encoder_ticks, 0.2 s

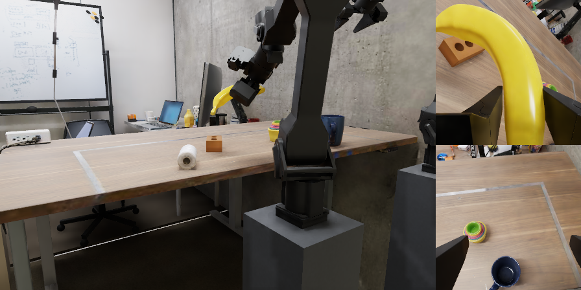R joints -8 82 113 -71 1 0, 346 -301 394, 75 -12 -65, -15 -99 1, 86. L joints -28 77 54 -8 -8 -54, 375 73 205, 81 -28 -52, 16 -75 65, 27. Camera -338 630 226, 83 -52 -20, -53 -85 0
1959,2986,3331,1244,2058,2051,86,1728,2930,2664,1952,1960,1433,27

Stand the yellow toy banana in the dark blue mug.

1952,3008,3382,1215,2056,2049,86,1625,2975,2721,1963,1943,1348,0
